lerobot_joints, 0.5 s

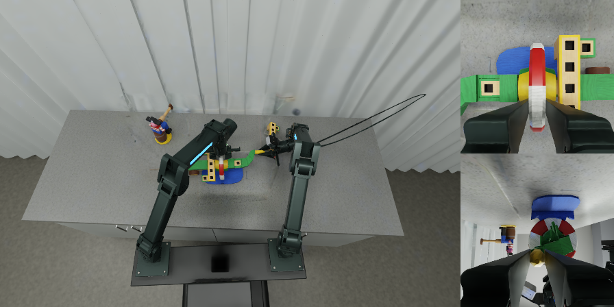R joints -14 150 114 -78 -62 -120, 440 -204 120, 0 91 -42, -100 0 0, 18. L joints -35 136 121 -72 -1 -35, 389 -13 165, 0 0 -100, 0 100 0, 20. Camera -93 -45 1137, 46 -1 -89, -3 -100 -1
{"right_j1.pos": -13.7, "right_j2.pos": 149.8, "right_j3.pos": 114.4, "right_j4.pos": -78.1, "right_j5.pos": -62.4, "right_j6.pos": -120.4, "right_grip.pos": 21, "left_j1.pos": -35.3, "left_j2.pos": 136.4, "left_j3.pos": 121.1, "left_j4.pos": -71.9, "left_j5.pos": -1.5, "left_j6.pos": -35.0, "left_grip.pos": 23}

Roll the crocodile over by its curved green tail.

{"right_j1.pos": -13.6, "right_j2.pos": 152.0, "right_j3.pos": 115.5, "right_j4.pos": -76.3, "right_j5.pos": -62.2, "right_j6.pos": -119.7, "right_grip.pos": 2, "left_j1.pos": -35.2, "left_j2.pos": 136.9, "left_j3.pos": 121.7, "left_j4.pos": -72.5, "left_j5.pos": -1.0, "left_j6.pos": -34.9, "left_grip.pos": 4}
